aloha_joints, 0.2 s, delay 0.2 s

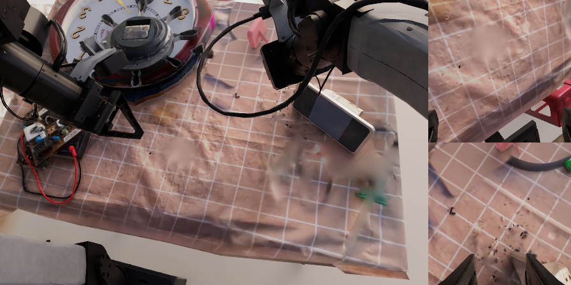R joints 30 106 85 -38 0 -3, 405 4 126, 44 25 -86, 54 -84 3, 39. L joints 24 90 71 -83 27 40, 238 250 135, 2 -49 -87, -24 -85 48, 97. Camera 61 -3 549, 39 20 -90, 23 -97 -12
[0.414, 1.573, 1.238, -1.442, 0.476, 0.700, 0.99, 0.529, 1.855, 1.488, -0.671, 0.009, -0.053, 0.40]

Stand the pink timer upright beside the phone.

[0.414, 1.573, 1.238, -1.442, 0.477, 0.700, 1.00, 0.795, 2.336, 1.673, -0.113, 0.829, 0.601, 0.41]
